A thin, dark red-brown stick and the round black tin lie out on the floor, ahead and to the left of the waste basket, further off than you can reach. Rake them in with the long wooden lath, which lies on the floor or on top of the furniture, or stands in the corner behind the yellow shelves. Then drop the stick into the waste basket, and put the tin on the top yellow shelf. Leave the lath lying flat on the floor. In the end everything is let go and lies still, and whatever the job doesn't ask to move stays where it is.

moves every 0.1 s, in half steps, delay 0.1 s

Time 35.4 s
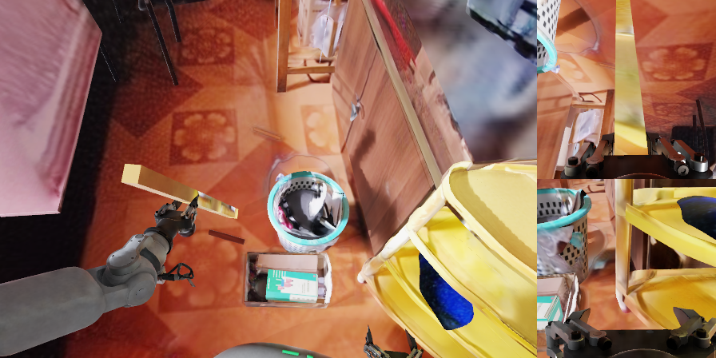C560 R579754284508556583599501490097e566682136 L449707359520548586402515515033e373618253

L476492562496474473490
L475492560496474473490
L476494557496474473490
L475496556496474473490
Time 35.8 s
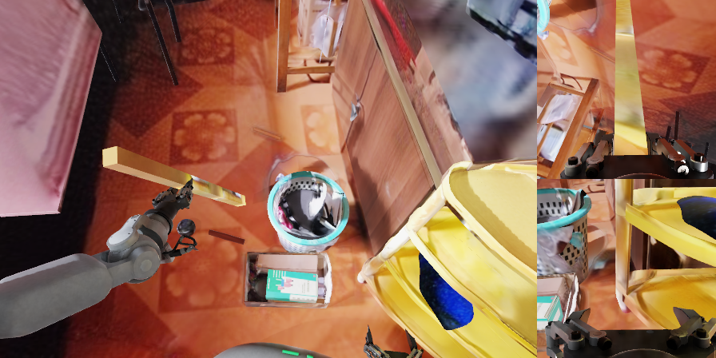C560 R579754284508556583599501490097e566682136 L444707370513549586406534495033e373626255

L477498555496474471490
L478502552496474471490
L480504551496474471490
L482508548495476469490
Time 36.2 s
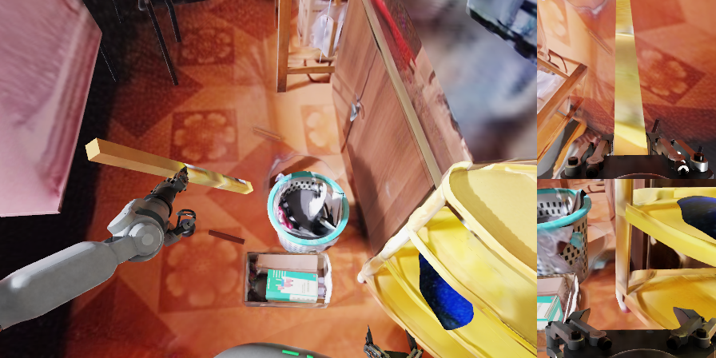C560 R579754284508556583599501490097e566682136 L439709380507551585418551476033e374635258

L484510547495476469490
L486516546496476471490
L489520543495476469490
L491526537493476470490
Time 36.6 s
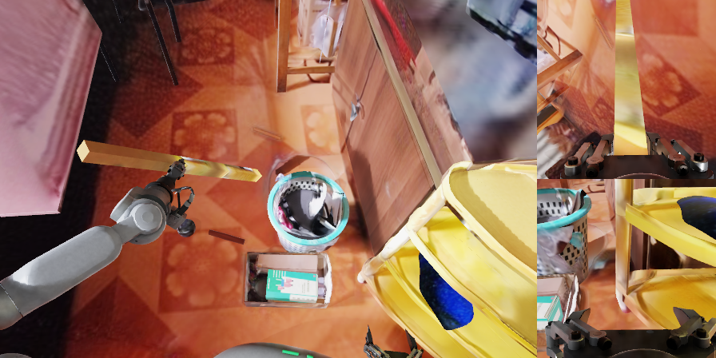C560 R579754284508556583599501490097e566682136 L436714387503556583436565459033e376644261

L491526537496476471490e520562510
L493534532495476469490e521566508
L492542526493474470490
L492542526494474472490
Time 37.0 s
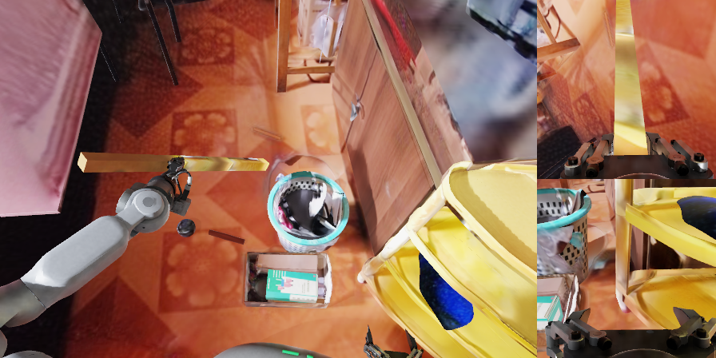C560 R579754284508556583599501490097e566682136 L435722393501560580459573446033e380655263

L495544522493476470490
L493546519493474470490
L489548514494474472490
L490548507496474471490e528560489
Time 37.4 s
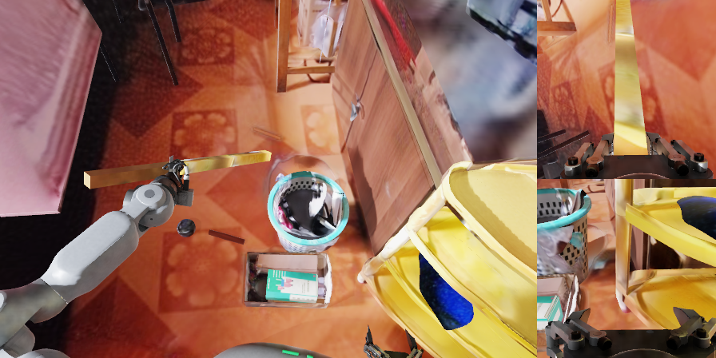C560 R579754284508556583599501490097e566682136 L433733396500565576485575436033e385666264

L488548503496472473490e530562484
L486548498496472473490
L483544497496472473490
L472542493497470475490
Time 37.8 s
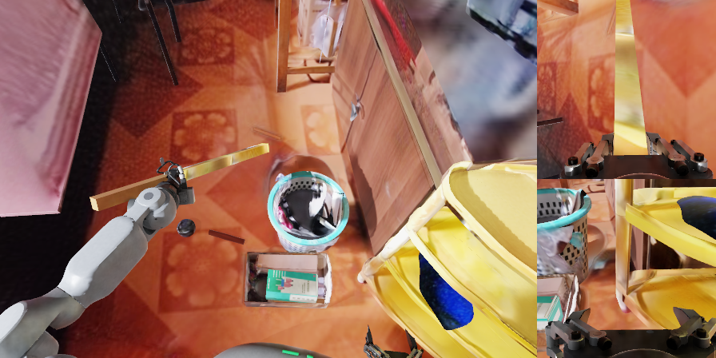C560 R579754284508556583599501490097e566682136 L431744395498569573513572432033e390677262

L472540491499470474490
L467538486497470475490e530552469
L465534485498468477490e533552467
L462530485498468477490
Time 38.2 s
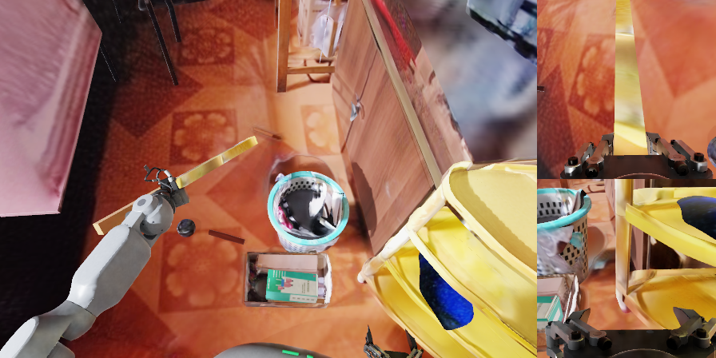C560 R579754284508556583599501490097e566682136 L425753392494571570540566436033e395685256

L461528483498468477490
L461526483501468478490
L461526483501468478490
L462528480500468476490
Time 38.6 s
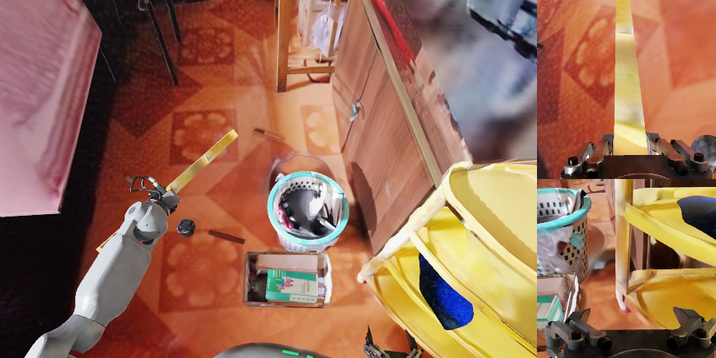C560 R579754284508556583599501490097e566682136 L417759388490574567563557447033e402694250

L463528477501466473490
L464528479502466475490e602562477
L464528479503468477490e593548486
L467532480503468474490
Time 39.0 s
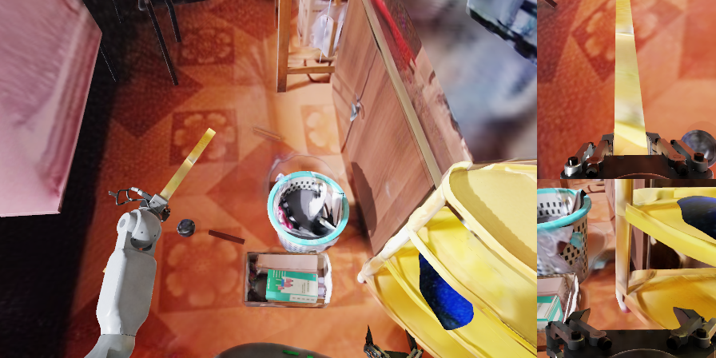C560 R579754284508556583599501490097e566682136 L409766382487576564582544463033e420708244

L465532481506468475490
L464538479507468477490
L467542476507468477490e566520496
L464546475510468478490e566518496
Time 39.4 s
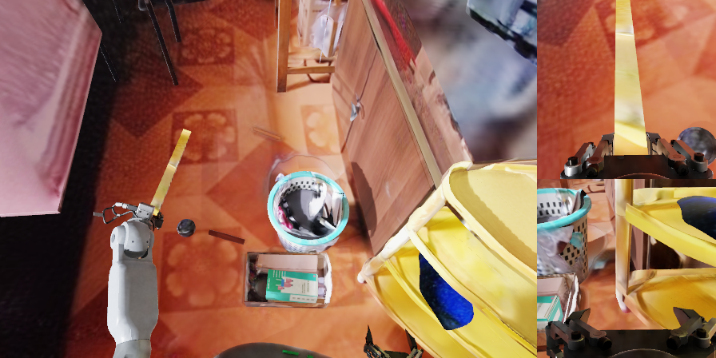C560 R579754284508556583599501490097e566682136 L402774377486576563594530485033e433713241

L462546476510468480490
L461548472511468482490
L461548474514468483490
L477530484509480487490
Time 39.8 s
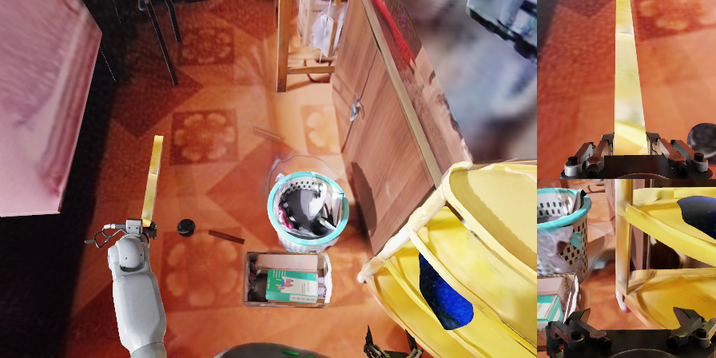C560 R579754284508556583599501490097e566682136 L394784371481574565598517509033e444715240

L478530481510482489490
L468532479516476488490e512502488
L476534476509480491490e502502486
L475538470509482491490
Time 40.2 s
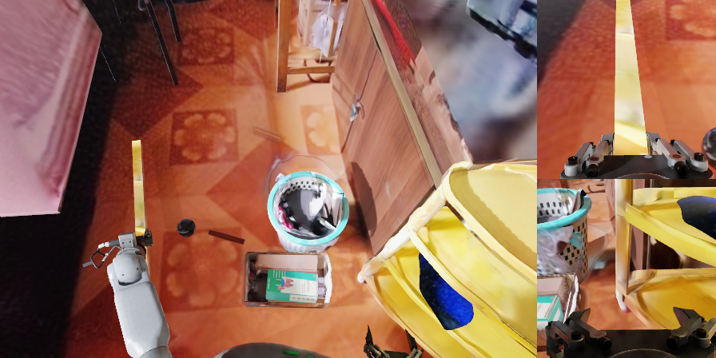C560 R579754284508556583599501490097e566682136 L388792366477571567597508525033e449716239

L471532476517476490490
L472532473512480492490
L492536488505492496490e483498492
L500532504e471498498
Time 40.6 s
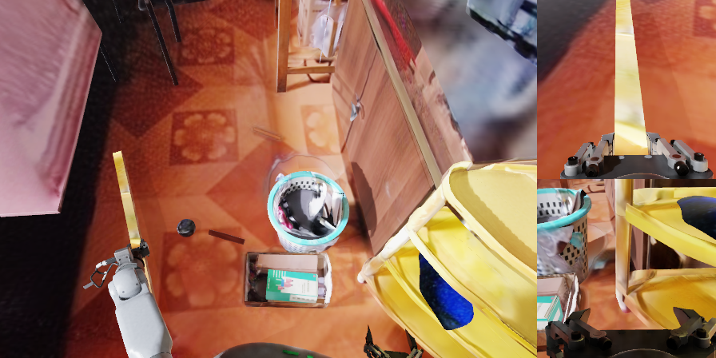C560 R579754284508556583599501490097e566682136 L383799361472567569593500537033e451716238

L501532502
L503528503
L501518506
L499512507e477496502
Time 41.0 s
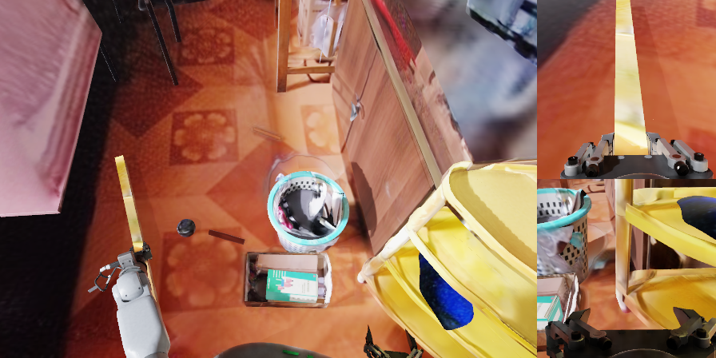C560 R579754284508556583599501490097e566682136 L383806360472567568593500537033e447716238

L499510507e475496498
L500508504
L502508504
L502512504
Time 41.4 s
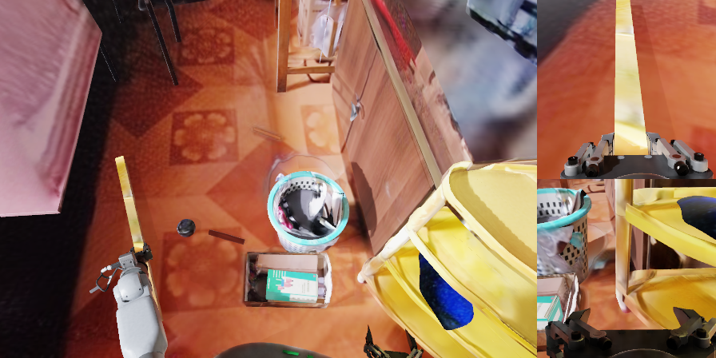C560 R579754284508556583599501490097e566682136 L383808361472567569593501537033e443715239

L502514504
L503510503e481496498
L503506501500500500528e482498495
L502502499500500500528
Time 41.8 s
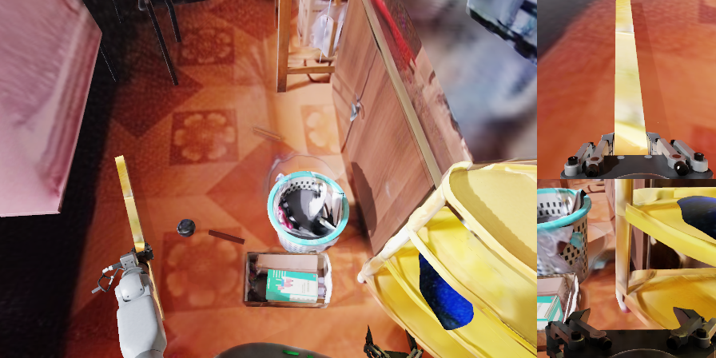C560 R579754284508556583599501490097e566682136 L383810362472567569593500538034e442715240

L504502498500500500524
L504502498500500500507
hold
hold
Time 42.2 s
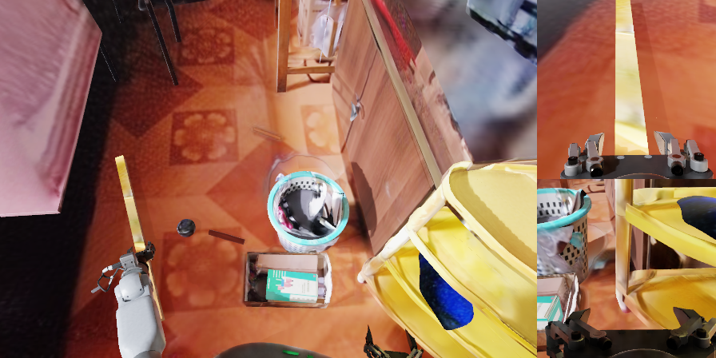C560 R579754284508556583599501490097e566682136 L383810361472566569593500537060e441715239

hold
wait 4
L500460500
L500420500
L518428525504492498500
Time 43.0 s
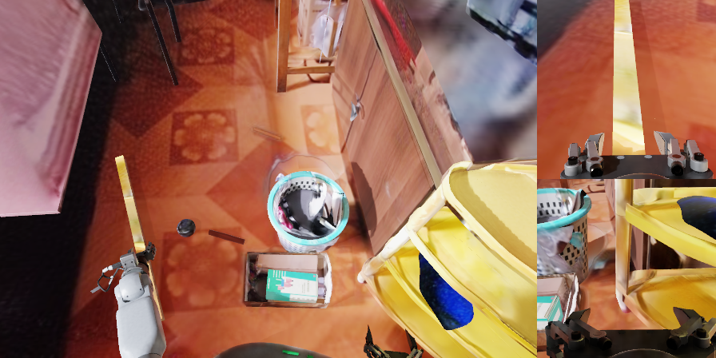C560 R579754284508556583599501490097e566682136 L384807360472568568593500537060e442715237

L539460546507486497500e526504512
L566488551506484493500e530502526
L540496530501492497500
L546496527499490494500
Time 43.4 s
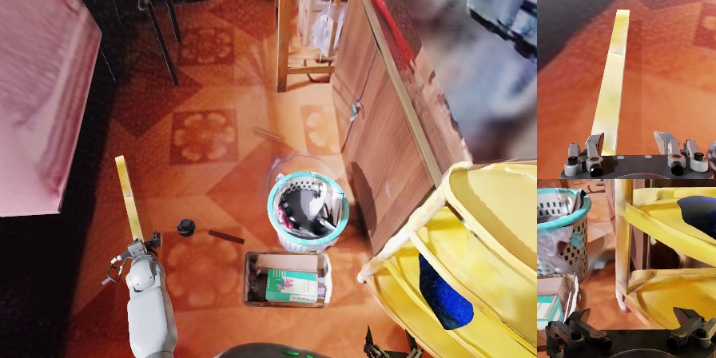C560 R579754284508556583599501490097e566682136 L391799368467566568589497546060e448716238

L549500526498482492500
L573498539499480489500e536498536
L542498525498488492500e502498519
L543502517497490493494
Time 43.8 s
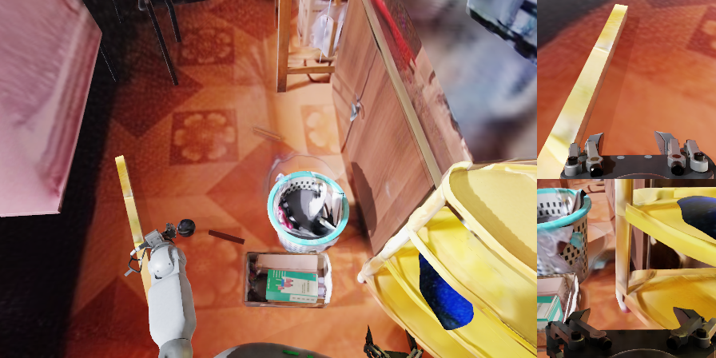C560 R579754284508556583599501490097e566682136 L402799373464569563583492556060e455716244

L550506512493480490495
L571508520494480487500
L567506515492480488500e522492538
L563506508490476487500e514490540
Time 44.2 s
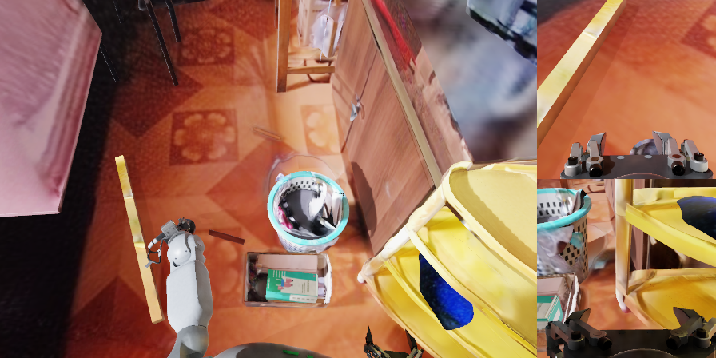C560 R579754284508556583599501490097e566682136 L413800376461574555574489567055e463715250

L559500513490482489500
L565500512490482487495
L566508500487480486495
L563506502490484487500e507488534
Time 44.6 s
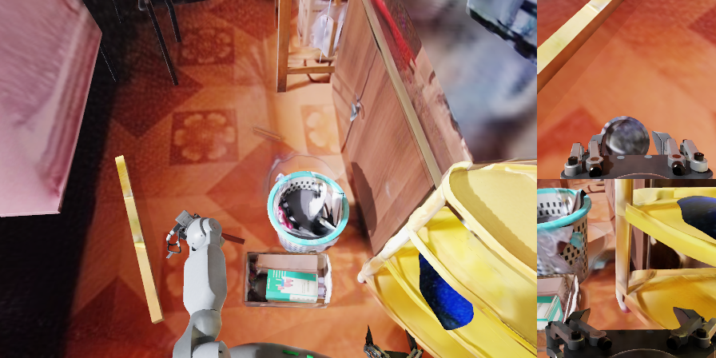C560 R579754284508556583599501490097e566682136 L426800377460581542561489578053e467712258

L560506496488484488500
L559508490485482487500
L557506494490486487500
L559508488488486488495
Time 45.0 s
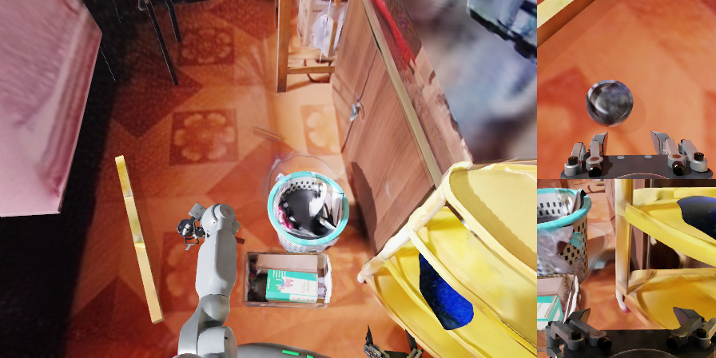C560 R579754284508556583599501490097e566682136 L438802375464588530549491586051e470709266

L557508480485484487500
L557502489488486488500
L529502496493492494500
L523502494493496494500
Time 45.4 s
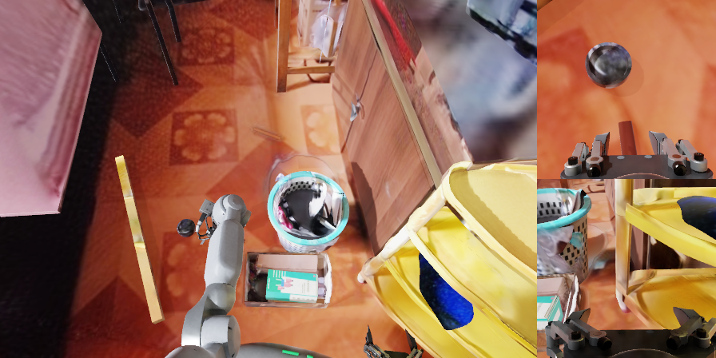C560 R579754284508556583599501490097e566682136 L449803372469593519539494592046e471707271

L525502488493494494500e483496515
L525498493493492494500e481496516
L513498494495496498500
L510498498497496497500
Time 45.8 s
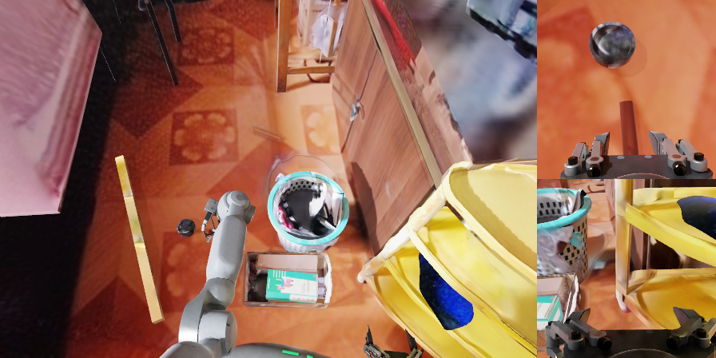C560 R579754284508556583599501490097e566682136 L455803370473595513535497594046e470706273

L512500497497496497500
L516500497497496497500e484496512
L515502495497496497500e477496513
L503500497496498500500
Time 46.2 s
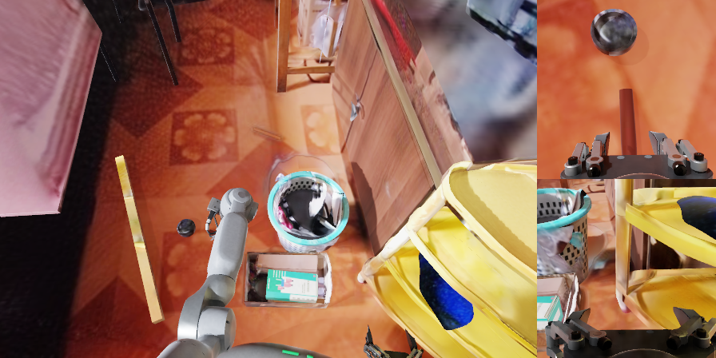C560 R579754284508556583599501490097e566682136 L459803369475596509532499595046e469705275

L503498497
hold
Le488500503
Le488500503
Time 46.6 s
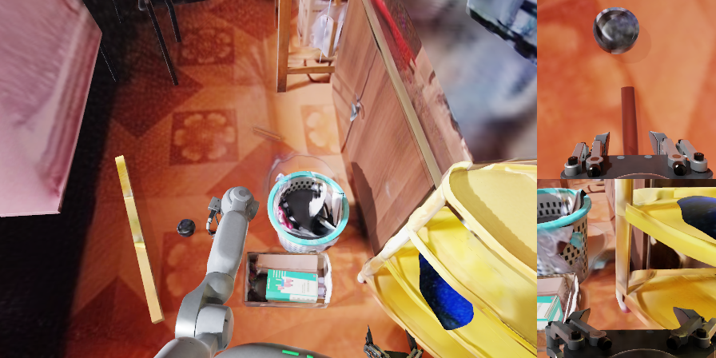C560 R579754284508556583599501490097e566682136 L460803368476597508531500595046e468704276

L490500502
L493500503
L495500503
L496498502
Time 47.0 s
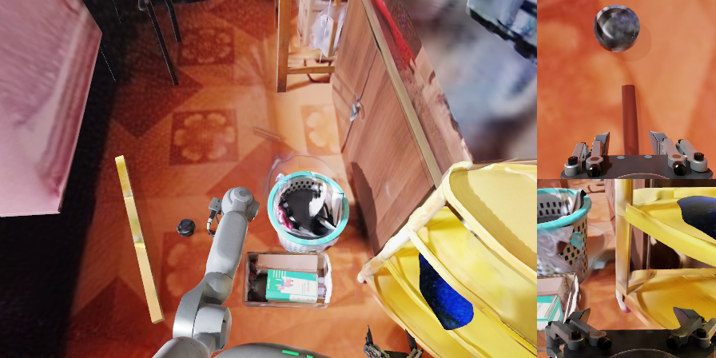C560 R579754284508556583599501490097e566682136 L460803368475597507531501595046e467704276

hold
hold
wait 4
L503506501
L503512501
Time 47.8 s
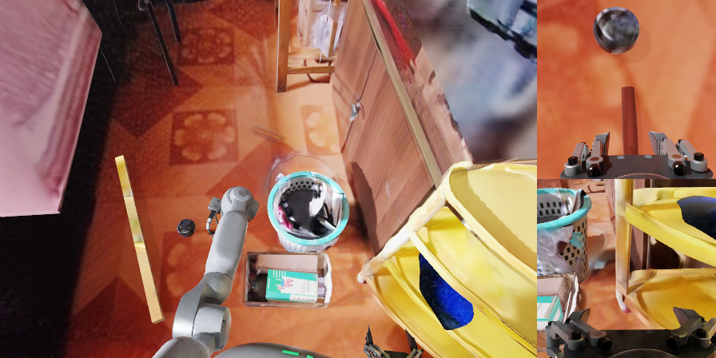C560 R579754284508556583599501490097e566682136 L459803368475597508531500595046e466704277

L504512500
L504512500
L505512502e479494512
L505510502e477494513
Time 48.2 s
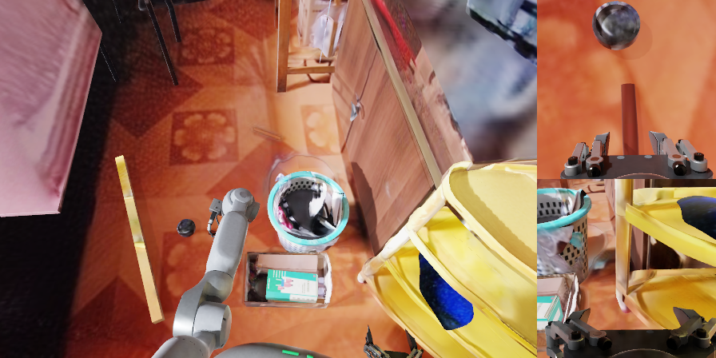C560 R579754284508556583599501490097e566682136 L461806368476597507530500595046e466704278

L497510503
L505514502
L504512500
L504512498
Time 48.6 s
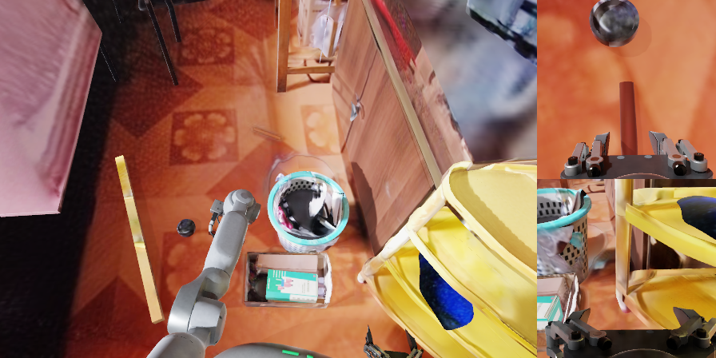C560 R579754284508556583599501490097e566682136 L460808369475597508531500595046e464703280

L504514500e486494513
L504512500e484492512
L495510503
L501512502
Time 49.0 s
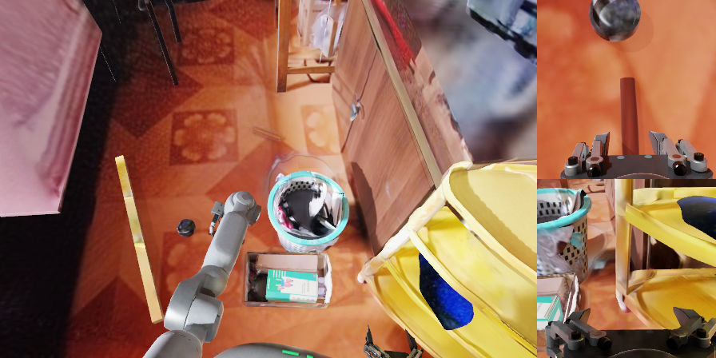C560 R579754284508556583599501490097e566682136 L461811369475597508531500595046e462702281

L502512499
L504514498
L504514500
L505514497
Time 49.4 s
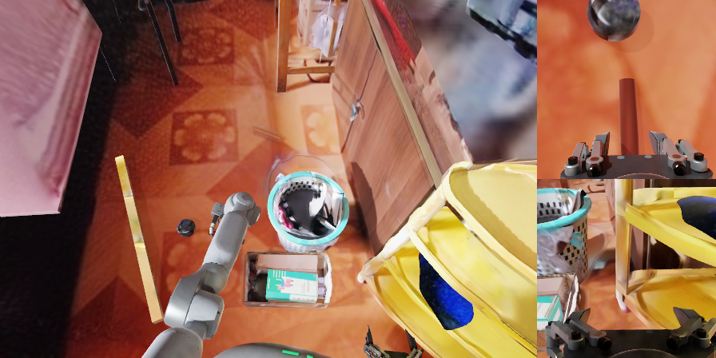C560 R579754284508556583599501490097e566682136 L460813369475597508531500595046e462701283

L500500500
L500500500
hold
hold
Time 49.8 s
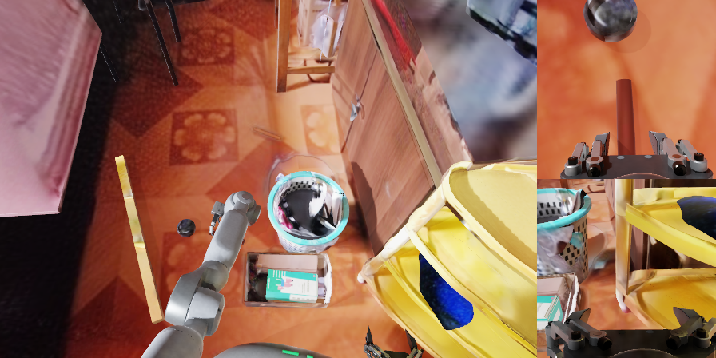C560 R579754284508556583599501490097e566682136 L460813370475597508531500595046e463700284

hold
L502500499
L502500499500500500460
L502500499500500500460
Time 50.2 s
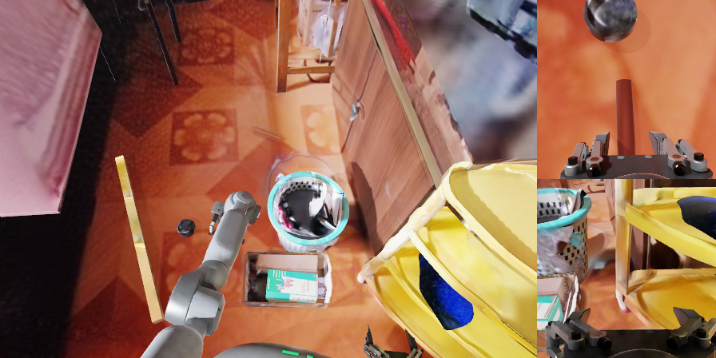C560 R579754284508556583599501490097e566682136 L460813370475597508531500595040e463700284

L500500500500500500466
L500498500500500500480
L500498500500500500480
L500498500500500500480
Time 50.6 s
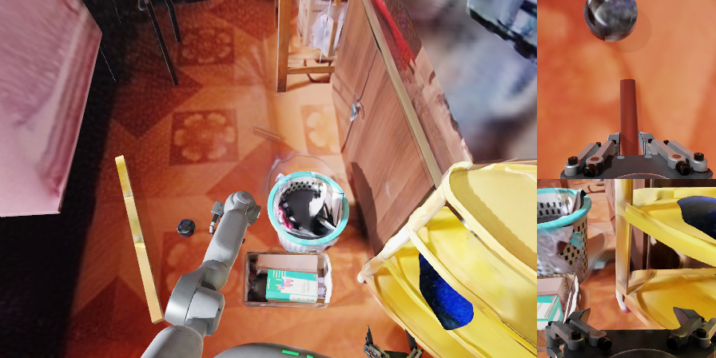C560 R579754284508556583599501490097e566682136 L460813370475597508531500595021e463700284

hold
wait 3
L500460500
L500420500
L498402543510510498490
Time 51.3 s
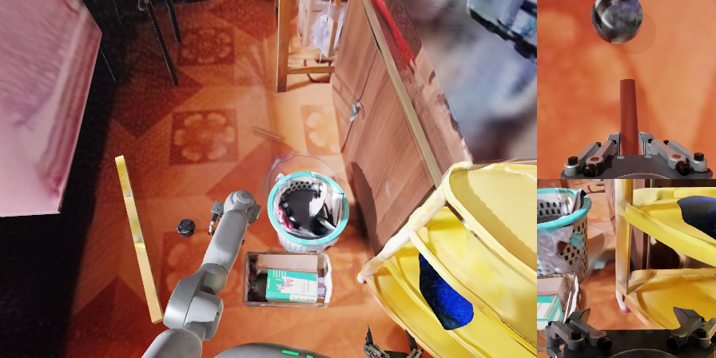C560 R579754284508556583599501490097e566682136 L460808368475597505531503595021e461701282

L493400576514518496490
L488402578512522497490e457488517
L494400573513526499490e456486518
L502398567513528500490
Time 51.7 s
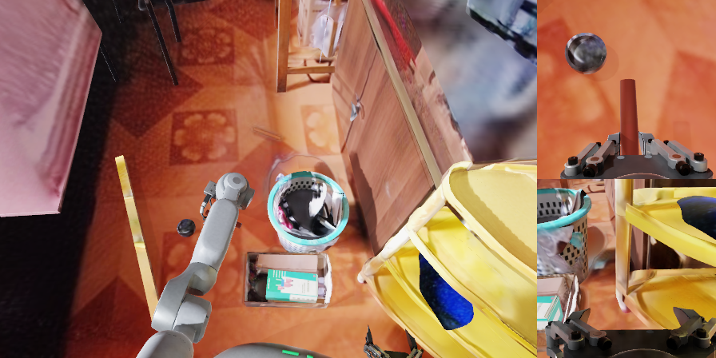C560 R579754284508556583599501490097e566682136 L458789380479597515543496590021e455702281

L518398562513530500490
L529396559513532500490
L536396554514532502490
L549400544514532502490
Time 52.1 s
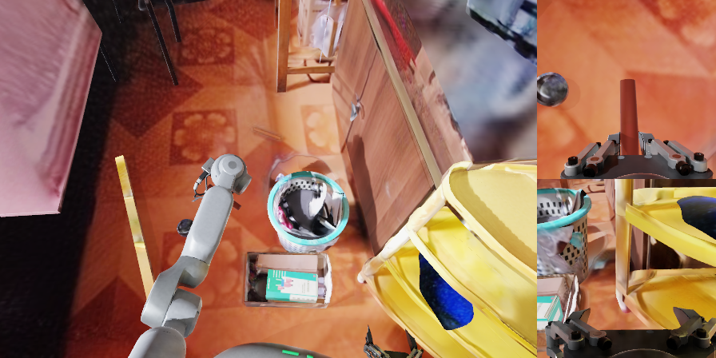C560 R579754284508556583599501490097e566682136 L462769391483595527562489577021e450700284

L559402537512534503490e473482519
L566406529513536505490e466478522
L563408526514536507490
L576414516513536505490
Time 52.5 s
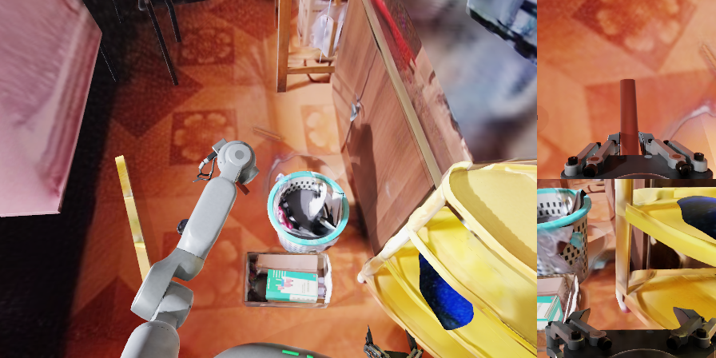C560 R579754284508556583599501490097e566682136 L474750398489591539580485558021e445696287

L577410515516536506490
L585420503514536507490e473474523
L591432491511536506490e471468527
L577466480508530507490
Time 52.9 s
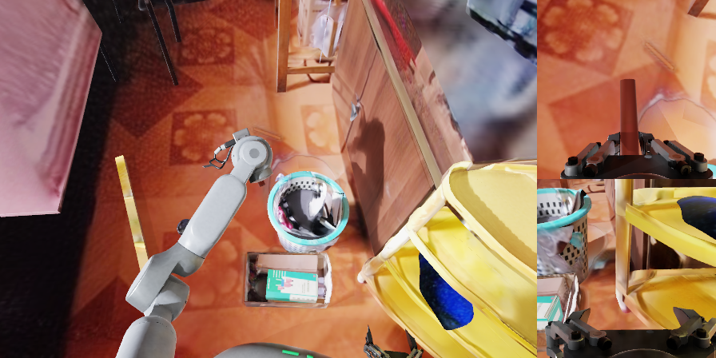C560 R579754284508556583599501490097e566682136 L490735399497587549593484534021e443693290

L570496470503524505490
L567510464498520505490e494488511
L545504477499512503490e482478519
L534508478500512504490
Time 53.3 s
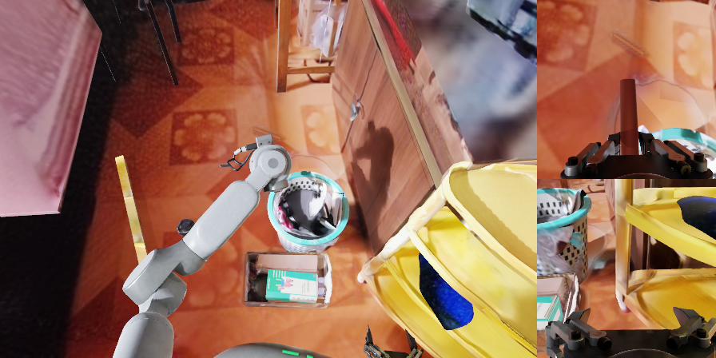C560 R579754284508556583599501490097e566682136 L504733393501587550597488519021e442691293

L540522468497514503490
L557530456495516503490e500490509
L539520471496510502490e488478517
L528516476500510504490
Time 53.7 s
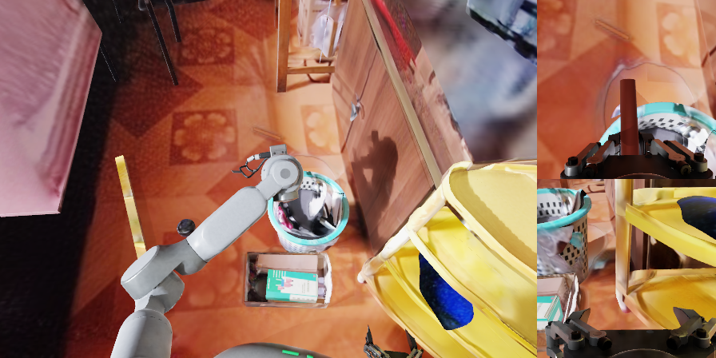C560 R579754284508556583599501490097e566682136 L512738386504588547599490510021e441689294

L537524465497512503490
L553534452495514503490e505490511
L536520468496508502490e496478520
L522526490
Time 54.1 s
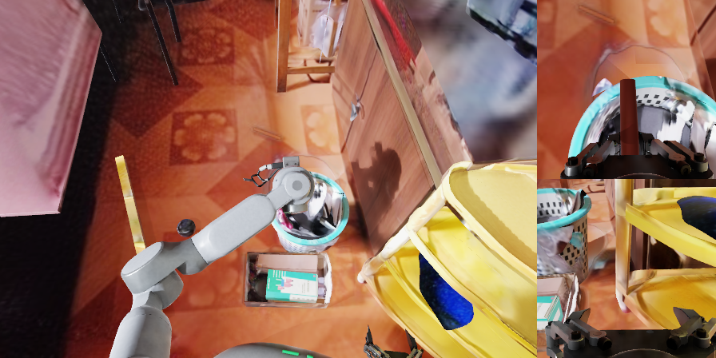C560 R579754284508556583599501490097e566682136 L520743379506590544600493503021e441687296

L522540499
L519538493e506488513
L514532496e499480516
L507526506
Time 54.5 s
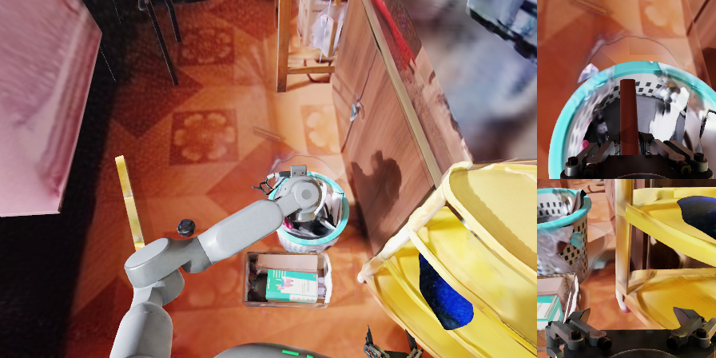C560 R579754284508556583599501490097e566682136 L524750377506590544600493502021e442686298

L508532498
L510522498
L508516498e502488510
L505514502e499484512
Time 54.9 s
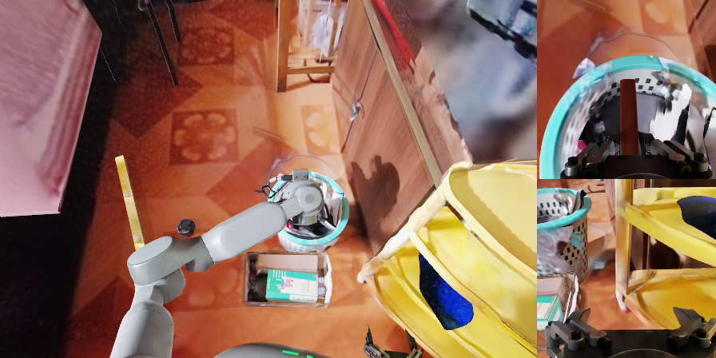C560 R579754284508556583599501490097e566682136 L525755377505590544600493502021e443685298

L500514504
L499516503
L501514502
L504516500
